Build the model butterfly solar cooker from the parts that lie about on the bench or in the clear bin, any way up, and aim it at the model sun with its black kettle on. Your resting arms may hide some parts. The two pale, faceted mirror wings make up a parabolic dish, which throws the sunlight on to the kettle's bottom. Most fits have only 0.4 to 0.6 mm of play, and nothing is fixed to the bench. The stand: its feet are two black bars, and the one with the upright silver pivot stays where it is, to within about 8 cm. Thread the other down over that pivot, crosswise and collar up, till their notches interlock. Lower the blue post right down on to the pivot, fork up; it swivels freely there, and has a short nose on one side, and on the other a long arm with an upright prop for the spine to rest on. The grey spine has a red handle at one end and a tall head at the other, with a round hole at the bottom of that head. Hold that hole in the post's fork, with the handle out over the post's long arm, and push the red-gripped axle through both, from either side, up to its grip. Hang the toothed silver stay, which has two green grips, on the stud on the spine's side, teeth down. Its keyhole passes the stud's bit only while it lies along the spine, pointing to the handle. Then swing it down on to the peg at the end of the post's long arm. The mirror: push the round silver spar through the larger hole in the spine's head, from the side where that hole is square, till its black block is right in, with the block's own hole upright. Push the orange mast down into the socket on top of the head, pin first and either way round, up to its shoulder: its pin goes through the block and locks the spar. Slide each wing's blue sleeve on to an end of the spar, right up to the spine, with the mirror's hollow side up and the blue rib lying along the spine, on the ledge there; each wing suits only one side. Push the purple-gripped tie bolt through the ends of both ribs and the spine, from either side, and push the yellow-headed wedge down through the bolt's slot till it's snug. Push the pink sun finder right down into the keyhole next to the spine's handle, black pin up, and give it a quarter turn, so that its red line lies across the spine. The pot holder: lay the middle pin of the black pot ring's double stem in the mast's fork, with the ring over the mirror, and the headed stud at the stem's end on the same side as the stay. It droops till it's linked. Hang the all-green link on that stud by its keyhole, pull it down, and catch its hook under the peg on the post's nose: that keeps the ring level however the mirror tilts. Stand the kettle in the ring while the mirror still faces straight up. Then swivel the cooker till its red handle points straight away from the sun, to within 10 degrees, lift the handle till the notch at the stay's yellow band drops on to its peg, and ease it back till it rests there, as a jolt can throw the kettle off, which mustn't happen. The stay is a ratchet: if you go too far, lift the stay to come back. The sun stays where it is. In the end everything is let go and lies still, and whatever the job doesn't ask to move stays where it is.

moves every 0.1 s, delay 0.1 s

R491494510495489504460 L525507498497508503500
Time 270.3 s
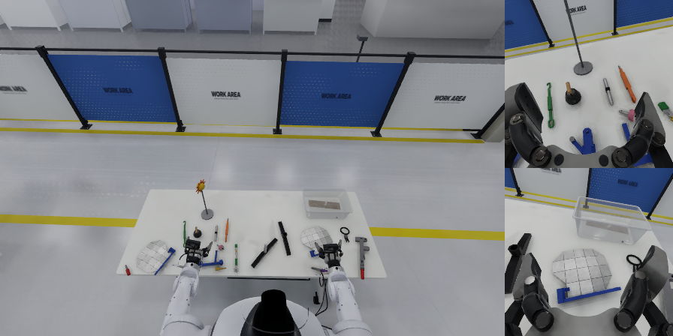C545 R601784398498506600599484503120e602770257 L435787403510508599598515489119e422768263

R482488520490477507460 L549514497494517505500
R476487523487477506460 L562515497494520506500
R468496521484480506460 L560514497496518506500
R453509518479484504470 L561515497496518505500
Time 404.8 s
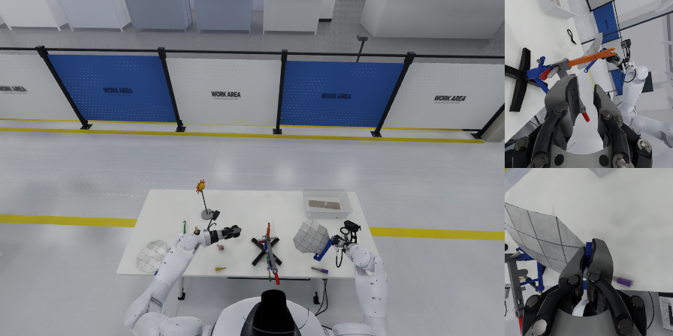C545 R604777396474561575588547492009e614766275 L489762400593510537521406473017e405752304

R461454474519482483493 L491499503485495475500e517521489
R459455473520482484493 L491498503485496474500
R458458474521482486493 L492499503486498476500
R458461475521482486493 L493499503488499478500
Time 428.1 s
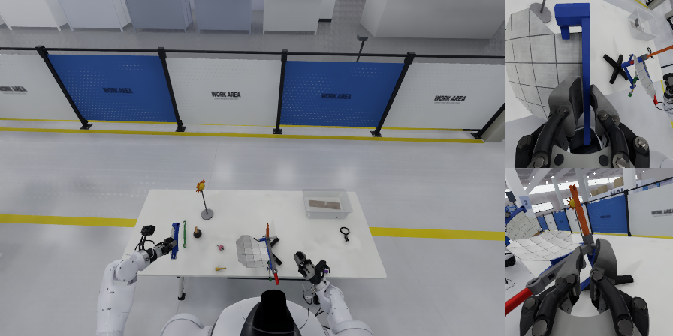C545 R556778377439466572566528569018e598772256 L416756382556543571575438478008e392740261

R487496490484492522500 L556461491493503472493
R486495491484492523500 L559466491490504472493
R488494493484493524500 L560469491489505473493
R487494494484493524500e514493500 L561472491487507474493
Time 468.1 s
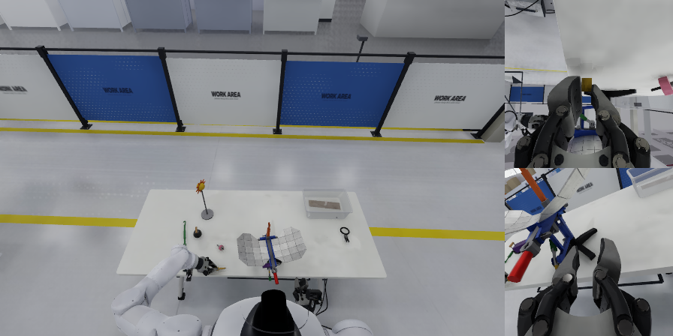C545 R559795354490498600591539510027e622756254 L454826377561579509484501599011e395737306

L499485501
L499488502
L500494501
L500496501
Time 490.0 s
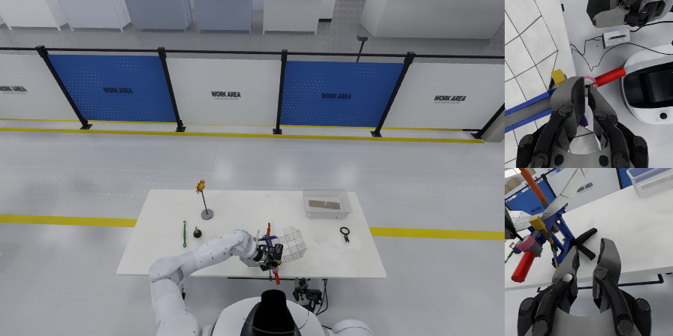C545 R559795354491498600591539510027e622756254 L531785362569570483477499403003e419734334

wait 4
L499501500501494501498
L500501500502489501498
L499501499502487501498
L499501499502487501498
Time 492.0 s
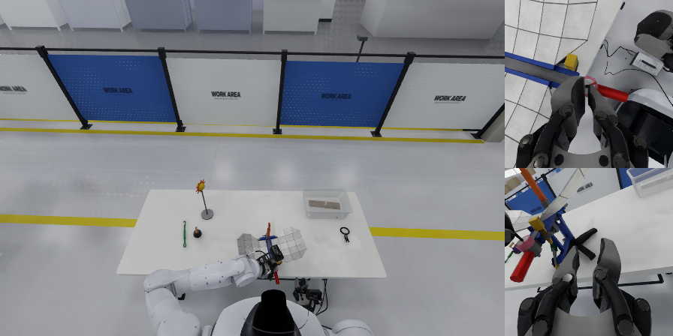C545 R559795354491498600591539510027e622756254 L531785362562571534546502411003e415743325

L501501499500494500498
hold
hold
hold
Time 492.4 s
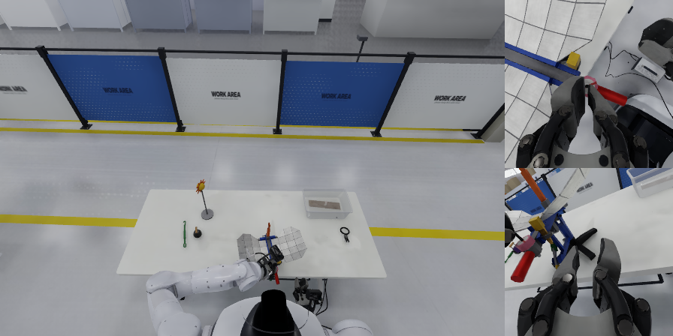C545 R559795354491498600591539510027e622756254 L531785362560570539553502415003e416745325

hold
L500501499500500500514
L500501500500500500511
L500500500500500500508
L500498501
L501497501
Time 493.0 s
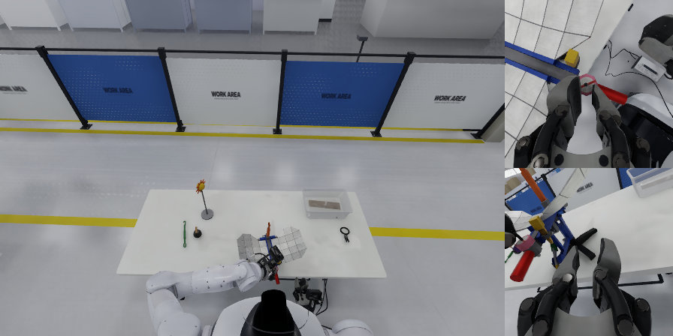C545 R559795354491498600591539510027e622756254 L531786362559571538553502415013e416744325

L501497501
L501498501
hold
L495492497
L489485493
L486484492
L487487493
L492482497499510505500
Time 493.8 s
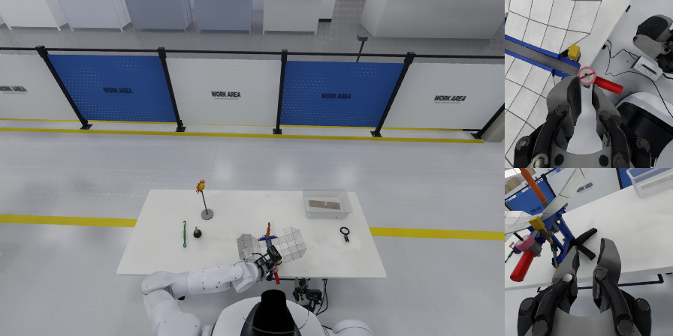C545 R559795354491498600591539510027e622756254 L527781359560570539552502415013e413742324

L495476500498520511500
L498476512500523511500
L502484513500524510500
L502497512499524510500
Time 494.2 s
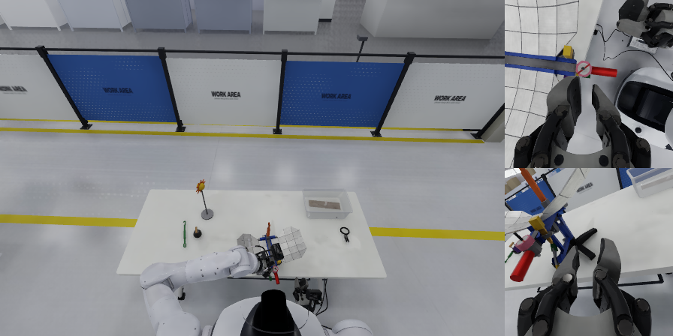C545 R559795354491498600591539510027e622756254 L526774358558579519525505403013e414735330

L503504511498525508500
L502513509497523507500
L502517508497520506500
L501516505498514504500
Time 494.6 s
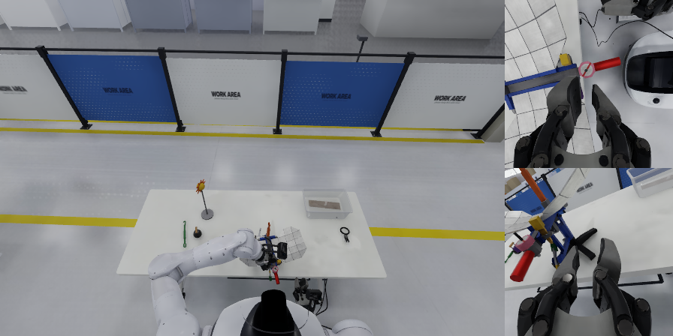C545 R559795354491498600591539510027e622756254 L527776361552585497489504401013e421730337

L501512504498509503500
L500507502499505502500
L500503501
hold
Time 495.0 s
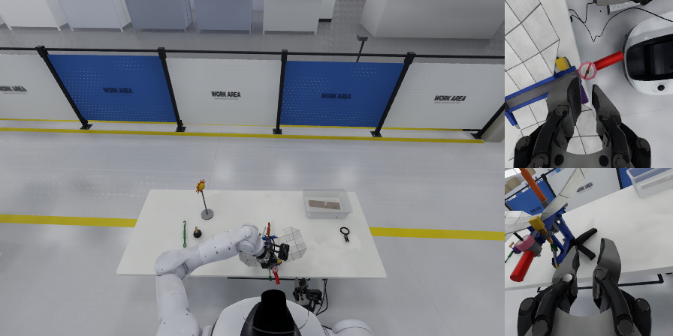C545 R559795354491498600591539510027e622756254 L527779362548587490477501403013e425729339

hold
hold
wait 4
L503505499500500499500
L506509499
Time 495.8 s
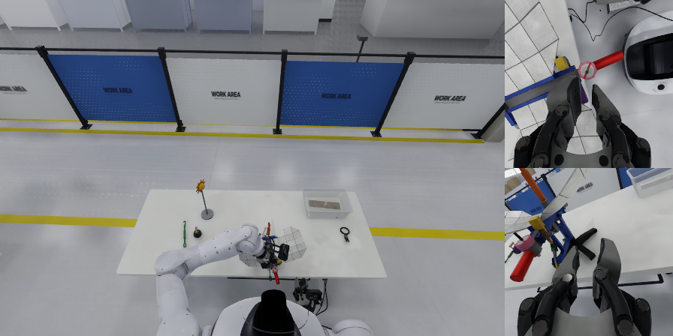C545 R559795354491498600591539510027e622756254 L527780363548587490477502403013e425730339

L506511497
L505509498499499499500
L505507498
L504507498
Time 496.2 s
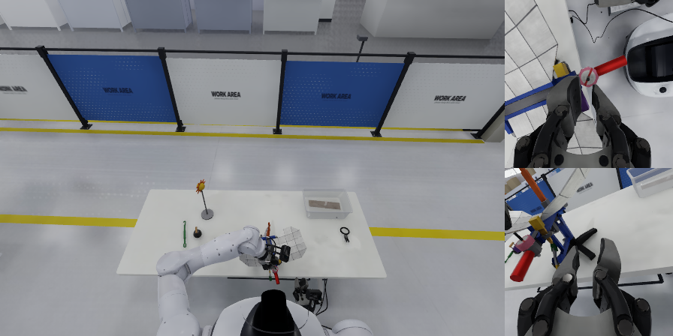C545 R559795354491498600591539510027e622756254 L529783362549587490477502403013e427731339

L505507498
L503506498
L502504498
L502504499
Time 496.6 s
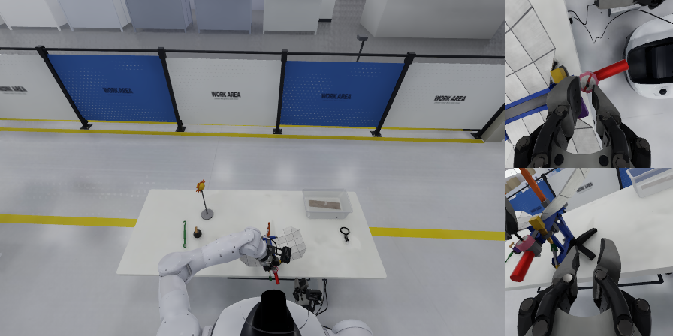C545 R559795354491498600591539510027e622756254 L531785362549587490477502403013e428733338

L502503499500500499487
L501502499500500499487
L500501499499500500495
hold
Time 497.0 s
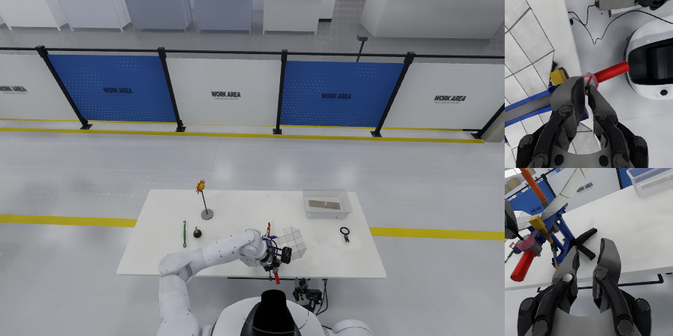C545 R559795354491498600591539510027e622756254 L531786362550586490477502403003e428733338

hold
hold
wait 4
L500500500501493500498
L500500500502487500498
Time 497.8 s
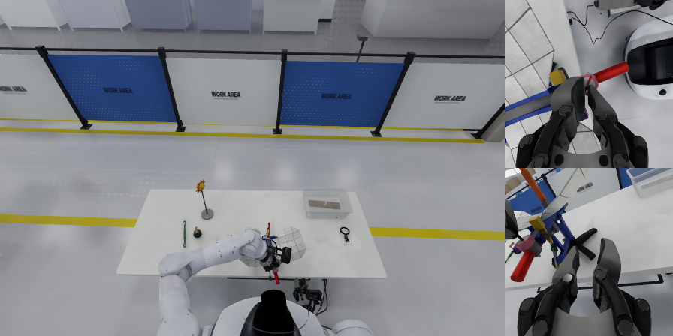C545 R559795354491498600591539510027e622756254 L531786362550586491480501402003e428733338

L499500499503485500498
L499500499502485500498
L499500499501485500498
L499500499501485500498
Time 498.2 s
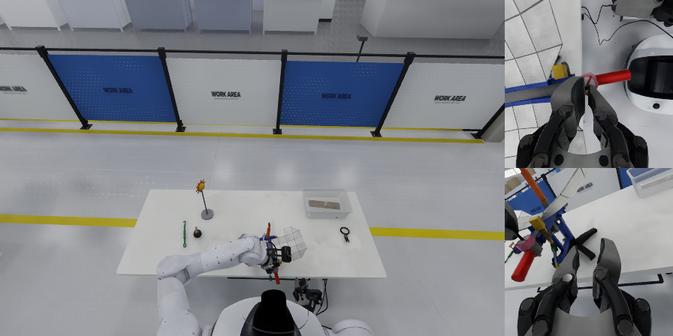C545 R559795354491498600591539510027e622756254 L531786362550587504501504400003e426735336

L499500499501484500498
L499500499501484499498
L500500499500484499498
L500500499500484500498
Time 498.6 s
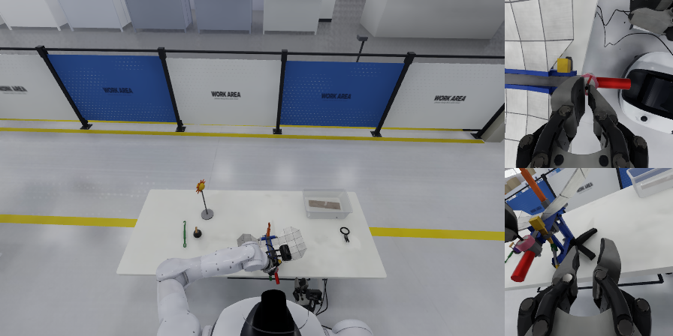C545 R559795354491498600591539510027e622756254 L531786362548586517525505403003e425738335

L501499499500484500498
L501500499501485499498
L501500499501487499498
L501500499500488500498e505496504
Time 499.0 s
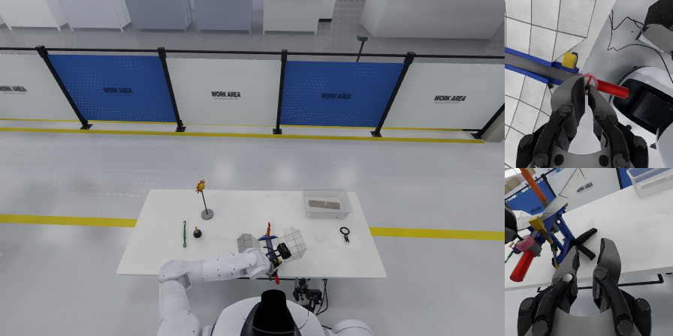C545 R559795354491498600591539510027e622756254 L531786362543586527547505412003e427740334

L501500499500494500498e503494505
hold
hold
hold
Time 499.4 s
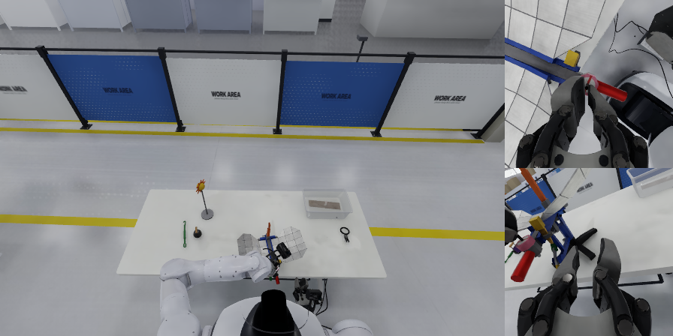C545 R559795354491498600591539510027e623755255 L531786362541586531554505416003e428739335

hold
R520505515494501497517 L500500500500500500514
R541511530487502493517 L500500500500500500511
R552508540488503492511 L500500500500500500508
R550506540489503493500
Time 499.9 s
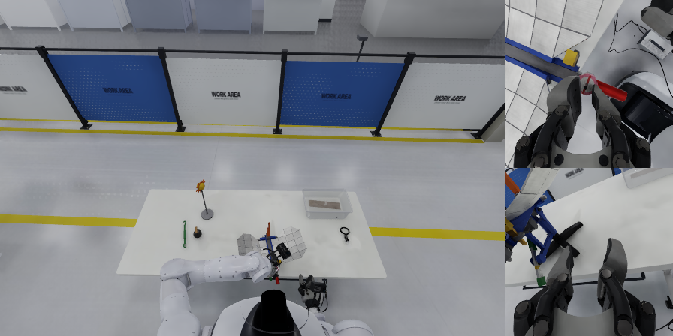C545 R570800361492512599594535503043e628751258 L531787362541586531553505416013e428739335

R550508540489502493500 L496491497e495487505
R551507540490502493500 L492482494e491482506
R552508540490502493500 L491479496
R552509540490502493500 L492482496
